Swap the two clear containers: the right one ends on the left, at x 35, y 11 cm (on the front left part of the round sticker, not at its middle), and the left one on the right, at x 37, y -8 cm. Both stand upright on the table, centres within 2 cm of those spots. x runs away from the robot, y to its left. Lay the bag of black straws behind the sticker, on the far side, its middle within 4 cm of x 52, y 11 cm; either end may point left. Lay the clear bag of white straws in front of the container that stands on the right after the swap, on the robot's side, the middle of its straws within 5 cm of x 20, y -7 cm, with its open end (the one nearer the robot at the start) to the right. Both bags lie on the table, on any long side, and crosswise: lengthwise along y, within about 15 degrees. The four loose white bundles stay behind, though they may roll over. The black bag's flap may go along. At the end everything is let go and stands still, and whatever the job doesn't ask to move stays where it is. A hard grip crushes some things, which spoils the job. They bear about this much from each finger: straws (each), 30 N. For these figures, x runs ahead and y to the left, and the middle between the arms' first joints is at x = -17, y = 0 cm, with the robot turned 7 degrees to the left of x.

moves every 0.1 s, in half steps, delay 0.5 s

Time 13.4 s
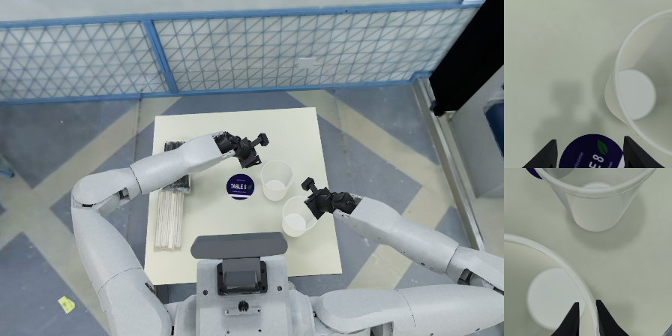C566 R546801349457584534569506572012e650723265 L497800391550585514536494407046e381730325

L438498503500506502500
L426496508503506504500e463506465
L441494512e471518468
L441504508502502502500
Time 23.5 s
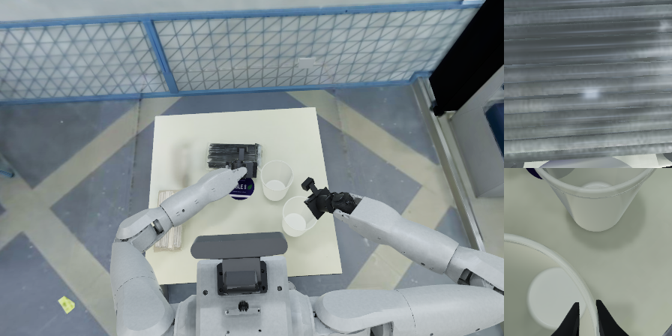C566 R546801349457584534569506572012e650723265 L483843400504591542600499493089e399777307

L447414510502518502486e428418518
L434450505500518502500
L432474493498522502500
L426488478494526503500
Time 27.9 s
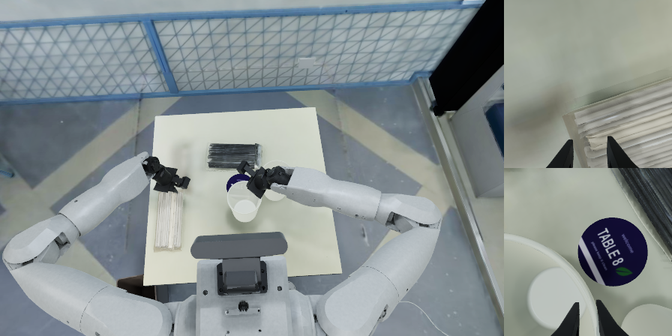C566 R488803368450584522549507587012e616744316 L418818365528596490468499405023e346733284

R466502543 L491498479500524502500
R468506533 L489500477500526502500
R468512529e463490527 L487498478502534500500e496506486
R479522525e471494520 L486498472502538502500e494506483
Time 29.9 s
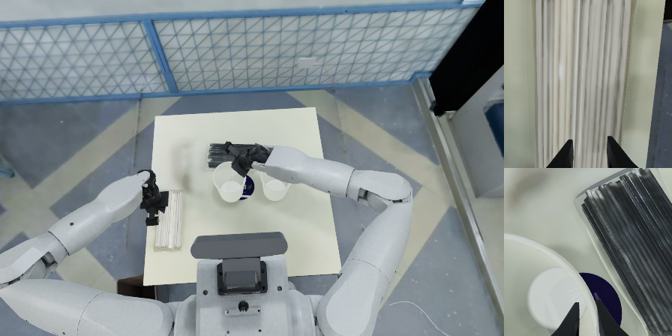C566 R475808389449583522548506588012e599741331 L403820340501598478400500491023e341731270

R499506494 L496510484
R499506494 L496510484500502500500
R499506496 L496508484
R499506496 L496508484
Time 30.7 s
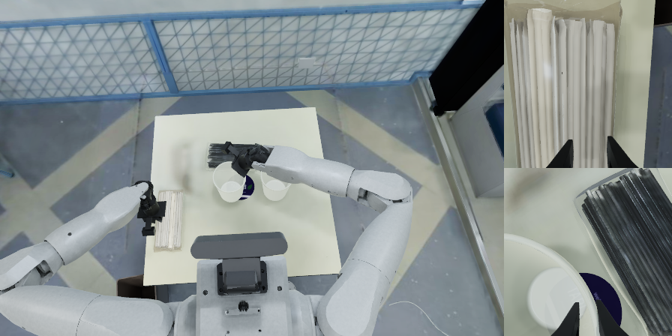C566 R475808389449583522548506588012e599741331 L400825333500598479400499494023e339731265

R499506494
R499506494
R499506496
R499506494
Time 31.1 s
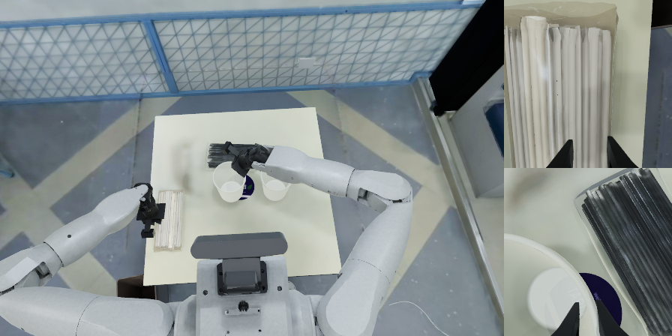C566 R475808389449583523548506588015e599741331 L400826332500598479400499494023e339731264

R499506494
R501506496
R501506496
R499506494
R499506494
R499506496498500500535 L500506500502500500500
R499506496498500500535 L500510500504500499500
R501506496498500498529 L497514496504500499500
R503492506502500500508 L497516496504500499500
R501480508 L496516499504500501500
R501476506 L496518499504500501500
R505454503 L498516498504498501500
R507428503 L498516498504498499500
R509424509 L498512498
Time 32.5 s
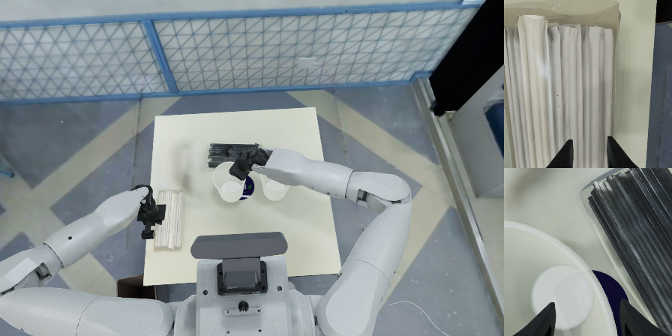C566 R475812387449584521548507588046e599742331 L400828332501598481400500495023e339731263

R538442509506508499500 L496510499502500502500
R563466499504510499500 L496510501
R570480492502510500500 L496510501
R576490493502512498500 L498510498
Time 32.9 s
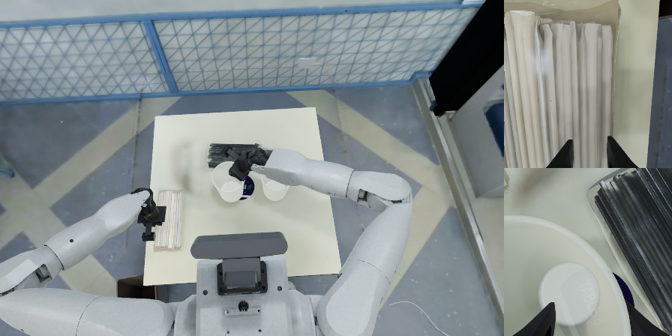C566 R475804385449584519547508588046e601739330 L400831332501599485400500496023e338732262

R578488491504512499500e559476459 L496510501
R575486485502510502500e561474457 L494510501
R582486492504512499500 L494510501
R583482498504512499500 L496508501
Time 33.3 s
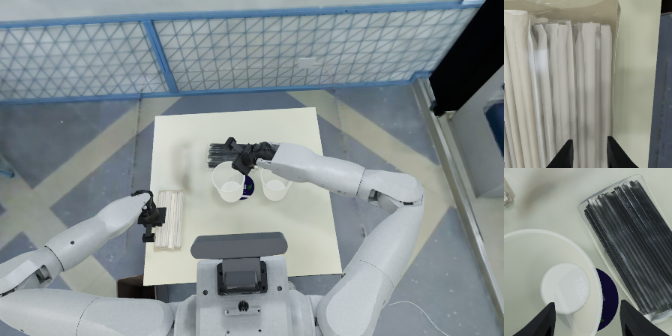C566 R483795386449583525551505586046e607735327 L399832331500599485400500496023e338732262

R581478499504512501500 L498508500
R580480495506512501500 L498506502
R576482493506512499500 L500504502
R568484494504512499500
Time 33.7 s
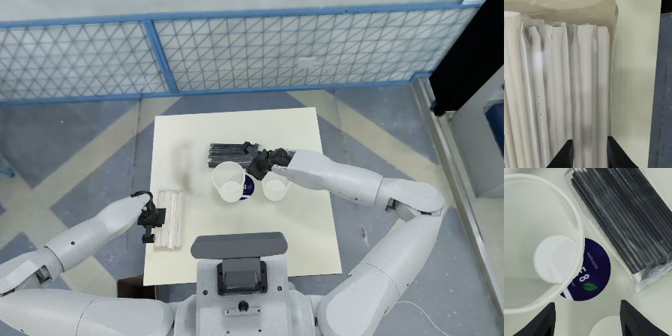C566 R497796381452583528557505582046e619733319 L398834331500599486400499496023e338732262

R550486499504508499500
R540486500502506502500
R534488499502506502500
R530488500502506502500
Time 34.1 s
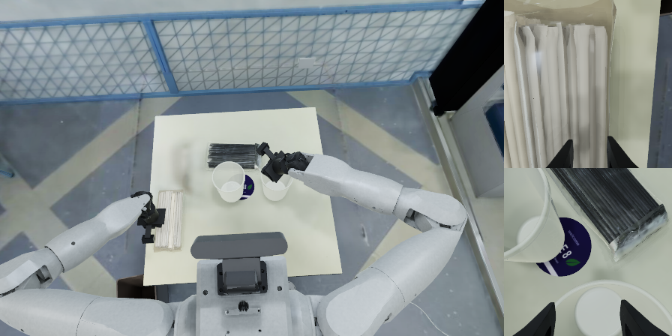C566 R513793380455583534563503578046e629729308 L398834331500599485400499496023e339732262

R526490500
R520490501502504500500
R516492502
R514492500
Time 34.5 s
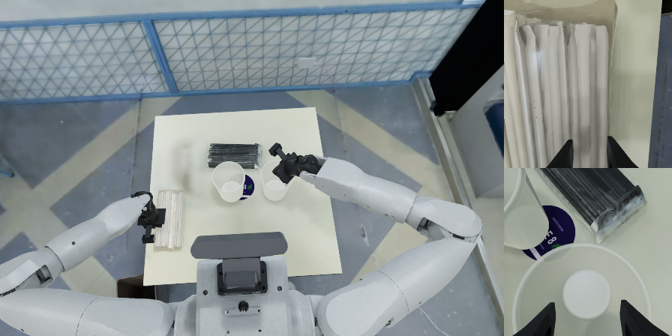C566 R520792379456582536566502575046e634727302 L398835331500599485400499496023e339733262

R518490501504504499500
R518490501
R510492503
R505494505
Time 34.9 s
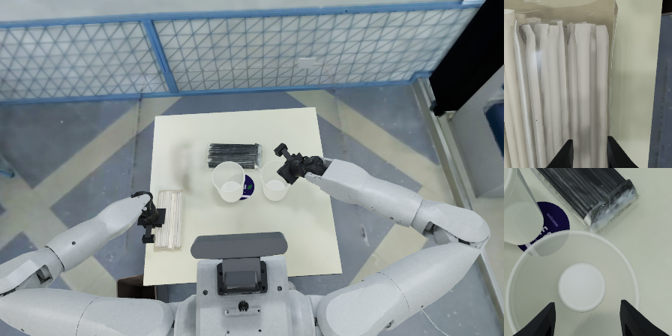C566 R524791378457582537568502574046e636726299 L398835331500599486400499495023e339733262

R503494506
R501494506
R501494506
R501494504
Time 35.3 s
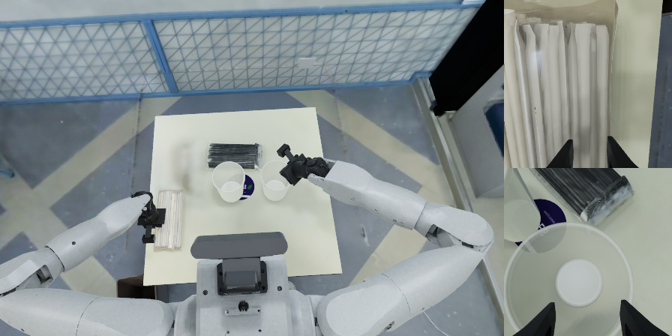C566 R526791378458582539569501573046e637726297 L398835331500599486400499495023e339733262

R501494504
R502496502
hold
hold
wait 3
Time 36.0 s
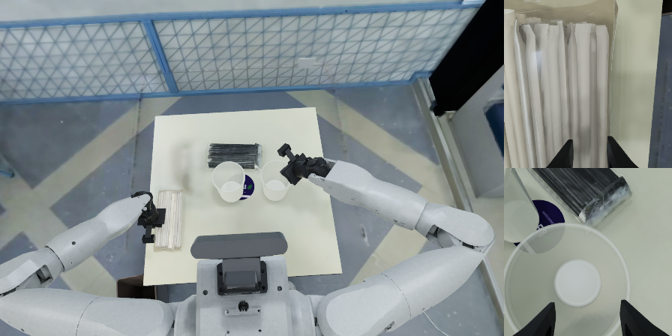C566 R526790378458582539569501573046e638726297 L398835331500599486400499495023e339733262

L498504502
L496508503
L496510503502500500500
L498512500
L496512499
L494514499
L496512499
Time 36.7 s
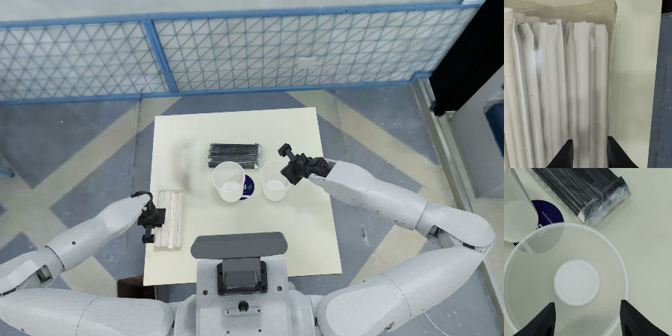C566 R527790378458582539569501573046e638726297 L397835332500599486400499495023e339733262

L496512499
L498512500
L498514500
L500508500
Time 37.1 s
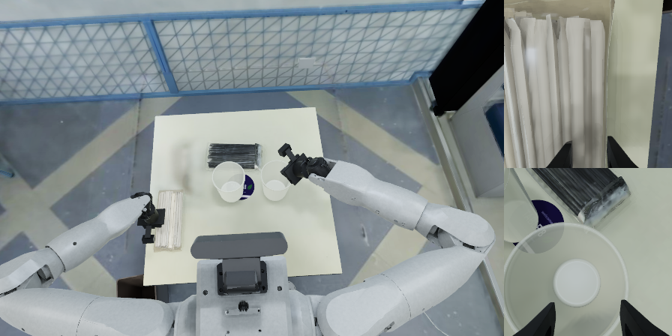C566 R527790378458582539569501573046e638726297 L396838332500599486400499495023e339734262

hold
hold
hold
L500508500
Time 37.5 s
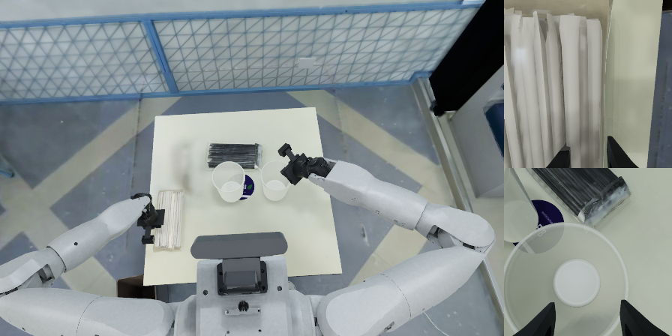C566 R527790378458582539569501573046e638726297 L396840332500599486400499495023e339734262

L500514500
L500518498
L500518498
L500516500
L500516500
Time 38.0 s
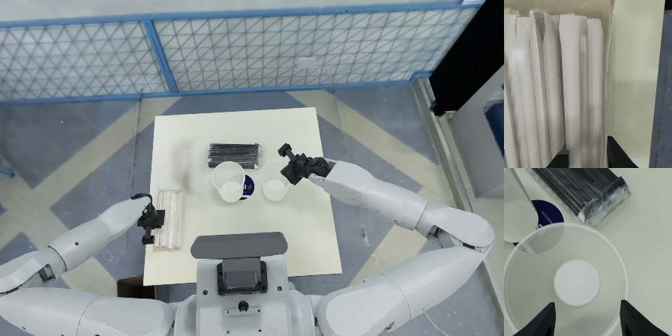C566 R527790378458582539569501573046e638726297 L396841332500599487400499495023e339735263

L502514498
L502508498
hold
hold
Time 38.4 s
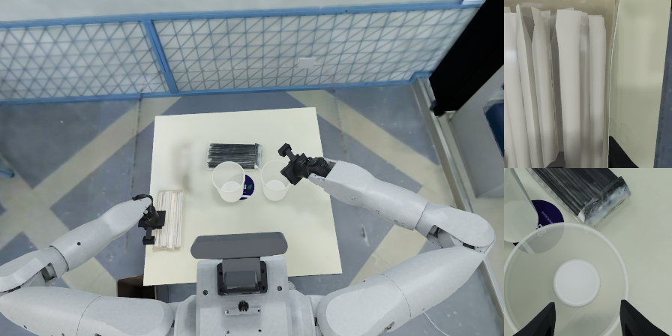C566 R527790378458582539569501573046e638726297 L396844332500599486400499495023e340736263

hold
L500500500500500500494
L500500500500500500494
L500500500500500500489
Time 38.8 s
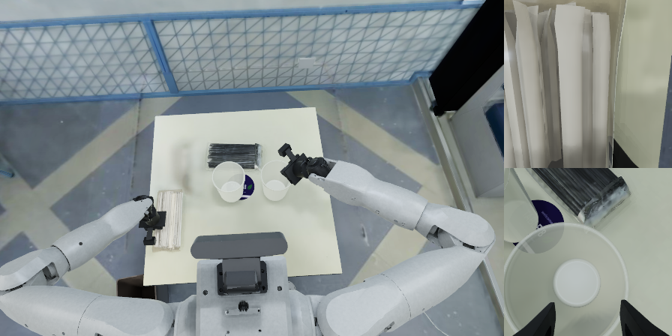C566 R527790378458582539569501573046e638726297 L396845332500599486400499495023e340737264

L500500498500500500491
L500500500500500500493
hold
hold
hold
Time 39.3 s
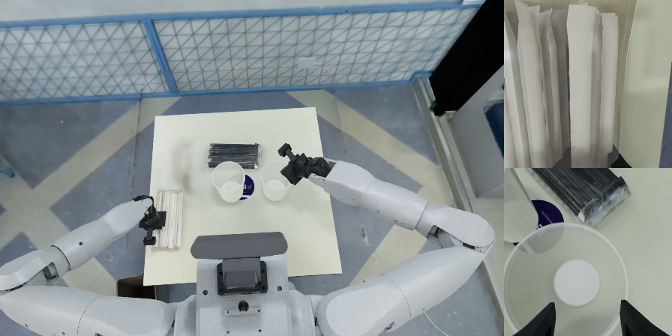C566 R527790378458582539569501573046e638726297 L396845332500599486400499495011e340737264

hold
L498486500500500500508
L496474499
L494448501
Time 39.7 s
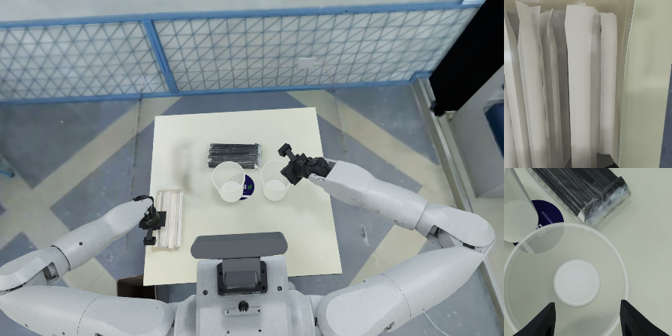C566 R527790378458582539569501573046e638726297 L396845332500599486400499495007e340736263

L494428499
L495418507
L495420509
L497452505
L498480502
L498496500
hold
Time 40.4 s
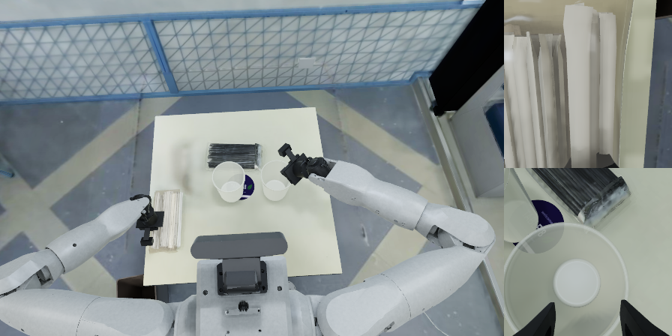C566 R527790378458582539569501573046e638726297 L395835330500599485400499495007e338732261

hold
L524498497500490500500
L550500493500482500500
L576500491500476498500
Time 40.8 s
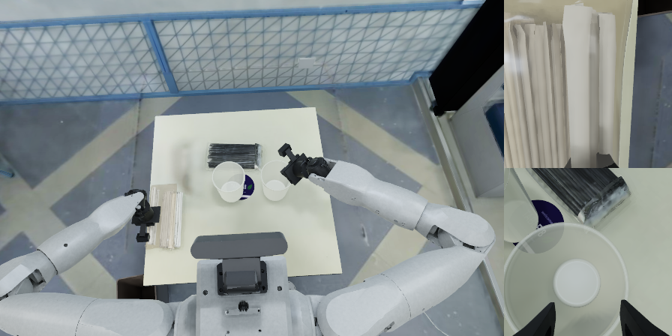C566 R527790378458582539569501573046e638726297 L395828332500599487400499495007e337729259

L585500490499476496500
L571500490500478498500
L569500488500478498500
L573500490500476500500
L571500490500478498500
